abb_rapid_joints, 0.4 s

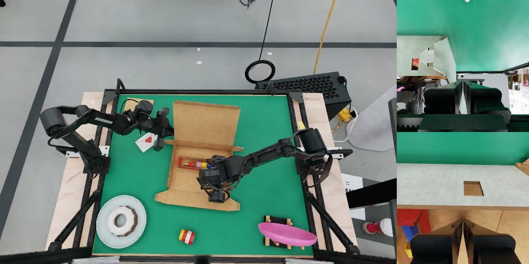R joints 12 118 76 -32 4 16, -78 -41 15, 2 28 -96, -100 8 0, 0. L joints 34 90 26 31 33 20, 118 113 82, -7 -88 -47, 100 -8 0, 0. Camera -284 9 1012, 40 1 -91, 1 -100 -1
T_ROB_R: MoveAbsJ [12.3,118.1,75.9,-32.3,4.4,16.4], vmax, fine, tool0;
T_ROB_R: g_MoveTo 0.0;
T_ROB_L: MoveAbsJ [33.9,90.1,25.7,30.7,32.9,20.4], vmax, fine, tool0;
T_ROB_L: g_MoveTo 0.0;

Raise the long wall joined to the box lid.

T_ROB_R: MoveAbsJ [12.4,118.7,76.3,-33.1,4.5,16.6], vmax, fine, tool0;
T_ROB_L: MoveAbsJ [33.3,90.8,25.1,32.2,32.4,19.8], vmax, fine, tool0;
